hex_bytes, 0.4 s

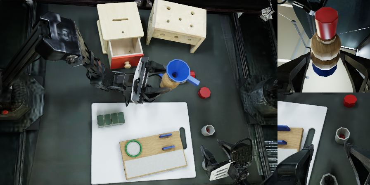R 381 779 101, -26 57 78, 95 3 30, 57. L 203 647 272, 83 -53 -16, 20 1 98, 52. Camera 863, 16 93 33, 99 -17 0

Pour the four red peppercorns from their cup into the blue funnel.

7998AB89D6B96C48DA15F8008008008008008005CF
